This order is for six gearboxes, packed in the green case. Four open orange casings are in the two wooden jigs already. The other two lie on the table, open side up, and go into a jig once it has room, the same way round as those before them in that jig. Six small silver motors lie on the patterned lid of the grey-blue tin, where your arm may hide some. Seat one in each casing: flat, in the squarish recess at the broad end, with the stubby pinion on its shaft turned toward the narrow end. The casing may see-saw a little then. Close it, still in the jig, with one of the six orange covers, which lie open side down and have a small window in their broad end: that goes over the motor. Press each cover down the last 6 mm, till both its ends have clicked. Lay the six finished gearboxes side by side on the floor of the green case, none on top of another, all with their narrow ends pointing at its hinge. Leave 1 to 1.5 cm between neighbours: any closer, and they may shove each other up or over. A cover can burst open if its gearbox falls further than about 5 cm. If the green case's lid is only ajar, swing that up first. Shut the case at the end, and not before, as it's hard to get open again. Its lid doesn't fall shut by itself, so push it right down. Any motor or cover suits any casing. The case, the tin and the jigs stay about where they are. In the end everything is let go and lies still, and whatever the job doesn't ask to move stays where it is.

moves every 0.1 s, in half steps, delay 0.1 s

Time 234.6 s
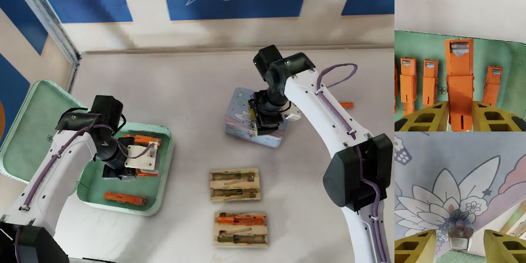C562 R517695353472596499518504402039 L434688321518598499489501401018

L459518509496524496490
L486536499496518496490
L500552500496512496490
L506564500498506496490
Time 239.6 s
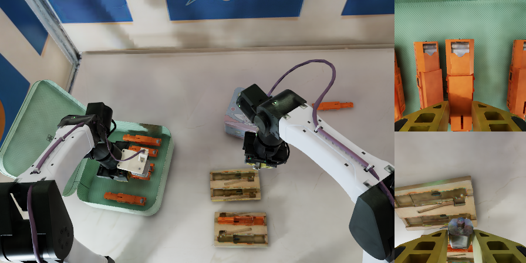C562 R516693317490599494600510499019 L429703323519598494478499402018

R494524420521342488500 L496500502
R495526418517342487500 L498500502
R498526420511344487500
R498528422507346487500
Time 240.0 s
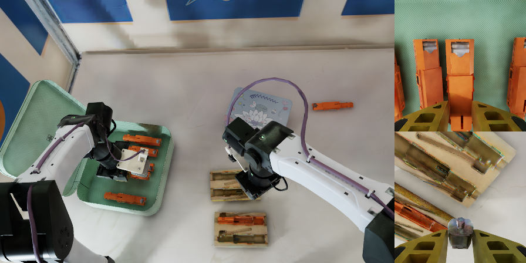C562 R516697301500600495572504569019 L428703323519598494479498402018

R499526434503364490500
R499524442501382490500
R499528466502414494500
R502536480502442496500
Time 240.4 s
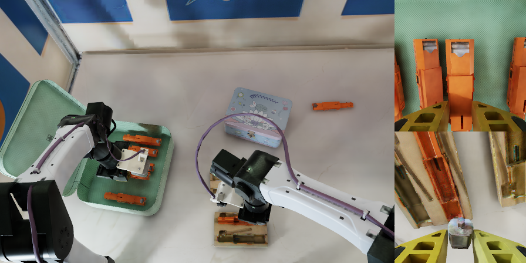C562 R515700290508600495519504598019 L428703323519598494479498402018

R504538494504466500500
R504536500504480500500
R500526502504486502500
R498518502504490502500
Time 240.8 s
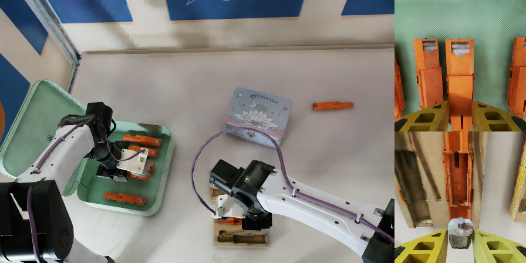C562 R516704289509600496508504600019 L428703323519598494479498402018

R500514502504492500500
R502514500502494498500
R504514498
R504514498
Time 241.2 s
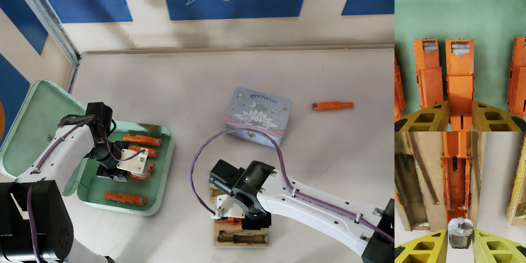C562 R515704290508600496506503600019 L428703323519598494479498402018

R504512498
R502508498
R500504500
R500504500
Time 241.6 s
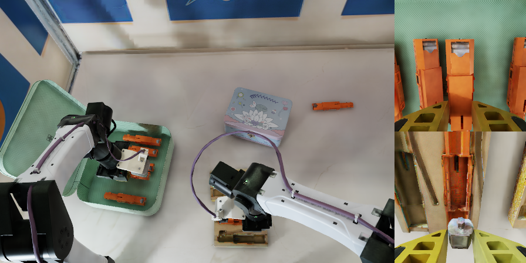C562 R516705290509600497504502600019 L428703323519598494479498402018

R502504498
R502504498
hold
hold
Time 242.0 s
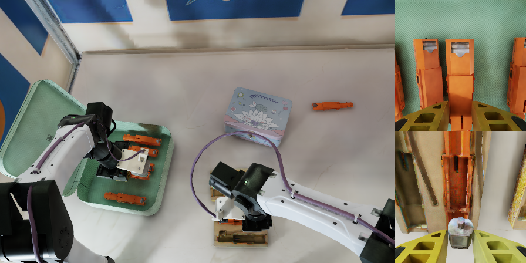C562 R516706289509600497504502600019 L428703324519598495479499402018

hold
R502502498 L500500504
R504504498 L503498508
R506506498 L503498512
R506506498 L503498514
R504506500 L503502512
R502506500 L505506510494500498490
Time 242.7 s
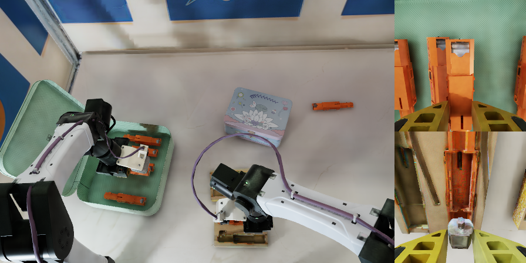C562 R517707289510599497504503600019 L429701327518598499479503402018

R500504502 L504514504490500499490
R500502502 L504520500488500499490
L504524496486500499490
L505524494486500499490
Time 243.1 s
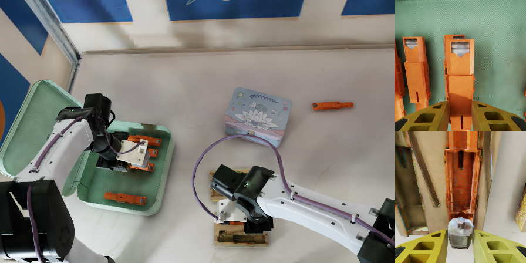C562 R517708288510599497504503600019 L429700330518598500478505402018

L506522496486500499490
L506522496486500499490
L504522496486500499490
R500498502 L504522494486500499490
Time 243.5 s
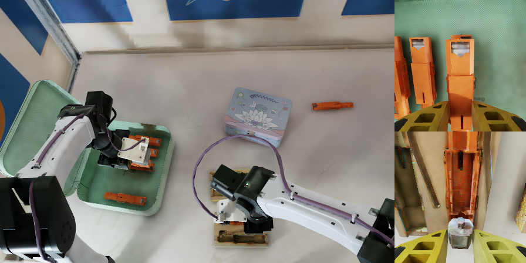C562 R517708289510599497504503600019 L429700332518598501478505403018

R502500502 L503522490484500499490
R502502502 L503524488484500499490
R502504502 L503524484484500499490
R500504502 L502524480484498499490
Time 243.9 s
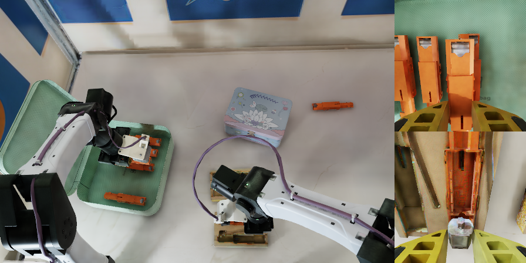C562 R517708288510599497504503600019 L429700334518598501478506403018

R500504502 L502524478484498499490
R500504502 L502524478484500499490
R502502502 L500520472486500499490
R502502502 L500514470488500499490
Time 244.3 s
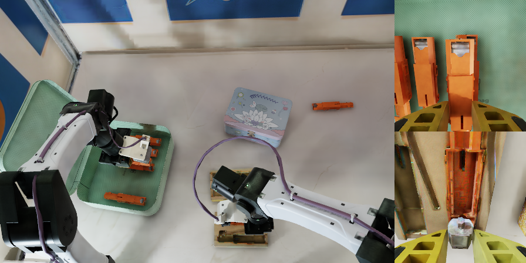C562 R517709288509600497503503600019 L430702333518598498479502402018

R504500502 L497508468492500499490
R506500502 L497508462492500499490
R504500502 L497508458494500498490
R504500502 L494508452494500498490
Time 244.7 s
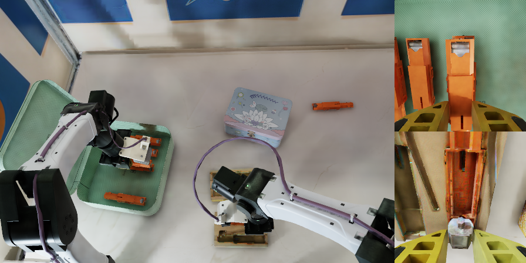C562 R517709288509600497503503600019 L430702331518598497479501402018

R504502502 L494508456
R504504502 L493508460
R504504502 L495508466
R504504500 L495510468494502498490
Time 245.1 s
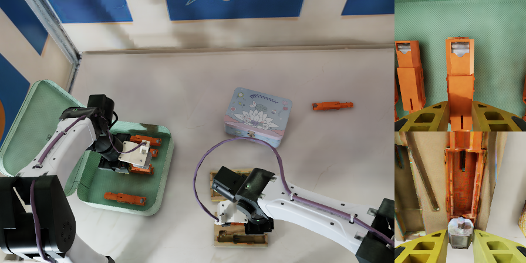C562 R517710288509600497503502600019 L430701329518598497479501402018

R504504502 L498510470494502498490
R504504502 L498510470494502498490
R502504500 L496510470494502498490
R502504500 L496510470494500498490
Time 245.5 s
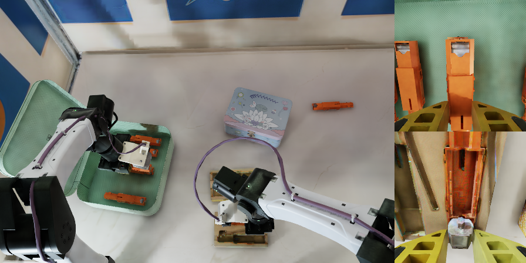C562 R518710288509600497503502600019 L430701328518598498479502402018

L498510474492502499490
L496510476492502499490
L496510478492502499490
L496510478492502499490
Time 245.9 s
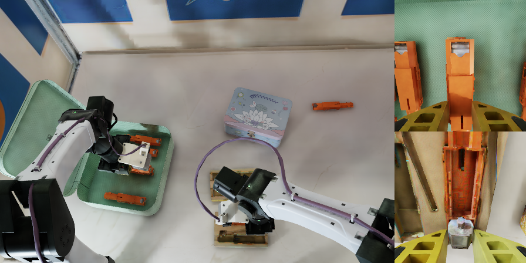C562 R518710288509600497503502600019 L430701328519598498479502402018

L498510478494502500490
L498510478494502500490
L498510478494502500490
L497510482494502500490
L497510482494502500490
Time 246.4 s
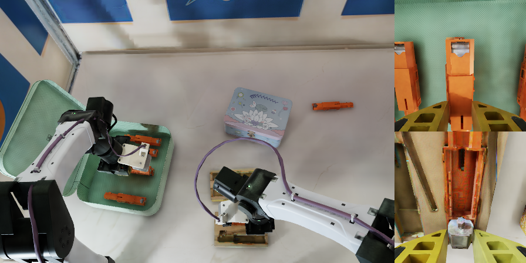C562 R518710288509600497503502600019 L430701327519598498479502402018

L497510484494502500490
R500500500500502500514 L499508486494502500490
R500500500500502500513 L499508490
R498500500500500500509 L500504496498500500490
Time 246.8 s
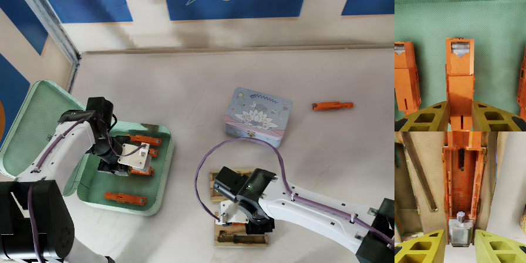C562 R518710288509600497503502600031 L430701327519598498479502402018

R498498500 L500502502
R502488498 L500494502
R504478496498500498500 L498488504
R506452496 L498478502
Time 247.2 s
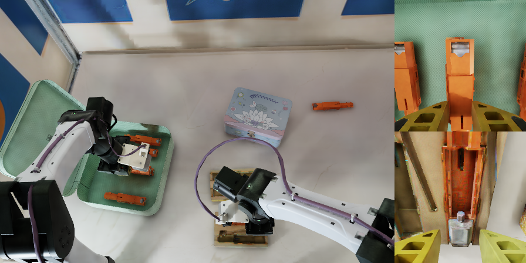C562 R518710288510599497503503600031 L430701327519598497479501402018

R504428496 L498468504
R510430503500508498516 L498470494
R519438509502516498516 L495474486
R541460533508544495509 L491476467502502500490
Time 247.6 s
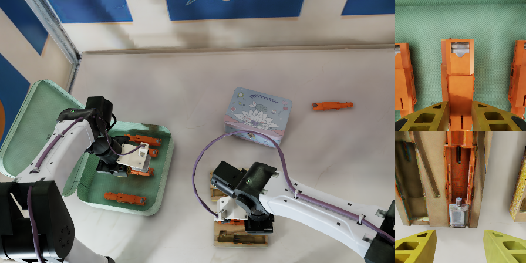C562 R519702290510599496508503600047 L430699324519598494479498402018

R557474558512570495500 L488476449
R577480590522602496500 L486484451
R587482613528624496500 L487492463502502500490
R591486629534638495500 L490502481
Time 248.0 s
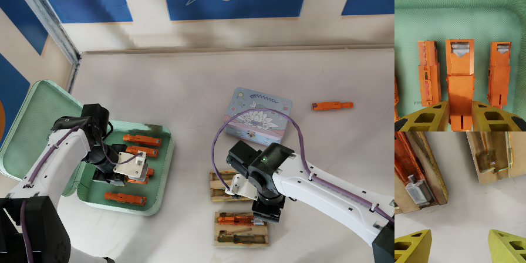C562 R529701301512599496548498588047 L428698317519598493479497402018

R587488637538644497500 L493508491
R587500639536648497500 L494502498506502500490
R588510641536650499500 L495496508510502501490
R588510643538650501500 L495492516512502501490
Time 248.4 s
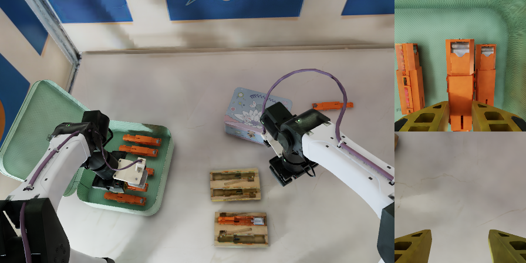C562 R544700321513599502595487530047 L428700314519598489479493402018

R588508645540652503500 L495490516512502501490
R588506647543652505500 L495490516512502501490
R590506647543652507500 L495490516512502501490
R592508647541652509500 L495492516512502501490
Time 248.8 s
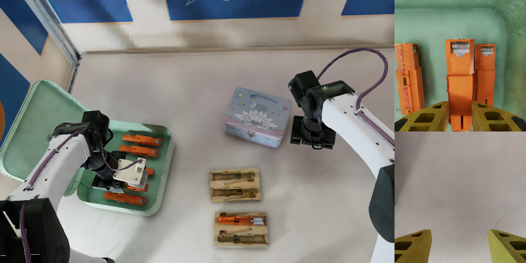C562 R558701344515599509588491454047 L428700314519598490479495402018

R594508643541652511500 L495494514510500501490
R589510631537644511500 L495498508
R583512612533636513500 L496500504
R565518579523610510500
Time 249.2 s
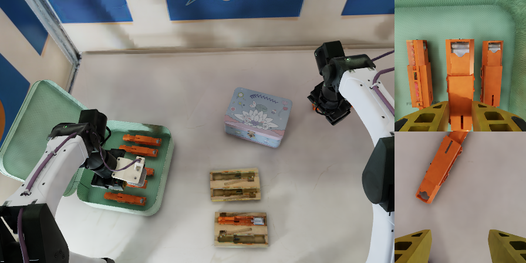C562 R572700368516597519535512407047 L428699316519598495478499402018

R548524550515586509500
R528532522506554504500
R515538507500534500500
R508534501498518496500
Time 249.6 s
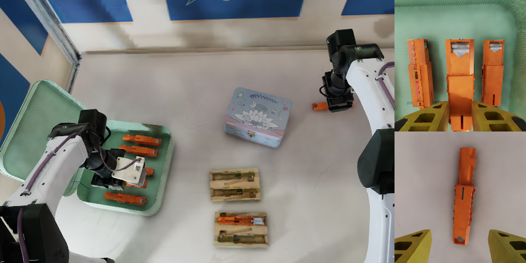C562 R578702375517596520502520402047 L428699316519598495478499402018

R508530501498512496500
R508524501498506494500
R508522501498504494500
R508522501498504494500
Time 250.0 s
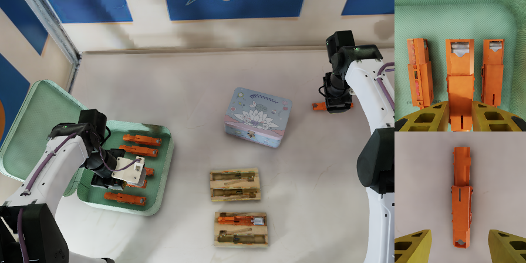C562 R578703375517597519498519402047 L428699316519598495478499402018

R508522501498504494500
R506520502498502494500
R504514504
R502506504
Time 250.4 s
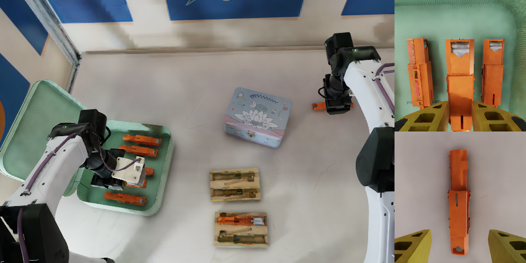C562 R579706375520597517497517402047 L428699316519598495478499402018

R500500504
R498496506
R496496504
R496496502
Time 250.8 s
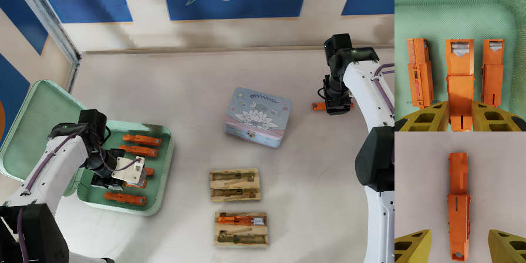C562 R579706375521596517497518402047 L428699316519598495478499402018

R498496502
hold
hold
hold
R498496502
R498496502
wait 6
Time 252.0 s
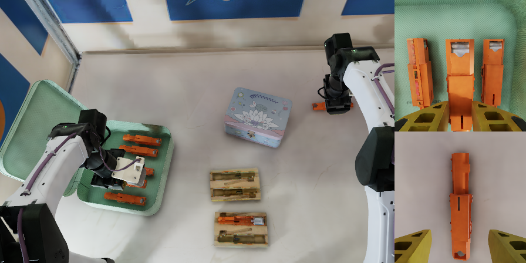C562 R579706375521596518497518402047 L428699316519598495478499402018

hold
R500504500 L500504500
R502508504502498500500 L500508500
R502514506 L500516502
R505520508 L498520504
R502526504 L499522508
R502532500498496500500 L499524510
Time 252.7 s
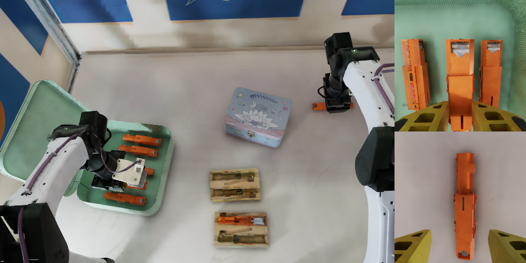C562 R579706377521596520497521402047 L427701315519598494478498402018

R502536496 L499524508
R501538492 L499526508
R502534494 L498526506
R502530494 L498524506
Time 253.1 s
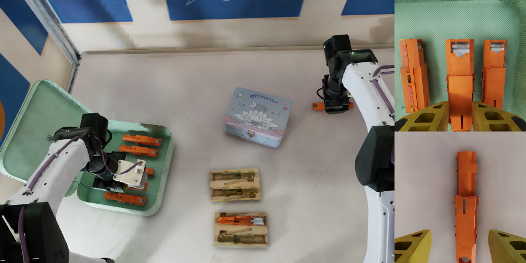C562 R579708377521596520497521402047 L427703316519598496478500402018

R502528494 L498524504
R503530492 L498522502
R503526492 L498522502
R503524492 L498522502
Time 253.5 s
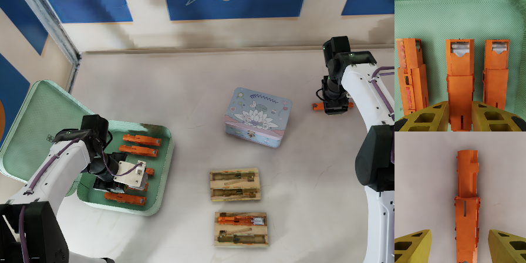C562 R579710378521596521497522402047 L427704316519598496479500402018

R501522490494496500500 L500520502
R501522490494496500500 L500518502
R501522490494496500500 L500516504
R501522490494496500500 L500514504
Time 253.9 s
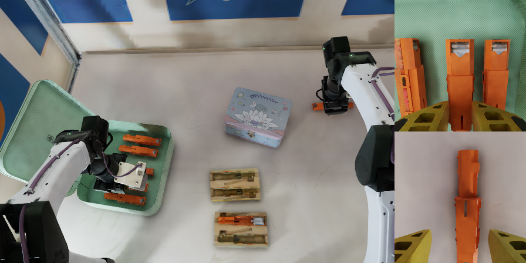C562 R579710377521596520498521402047 L427704315519598496479500402018

R501518492 L500514504
R502512496 L500514504
R502508498 L500512504
R502506498 L500506504
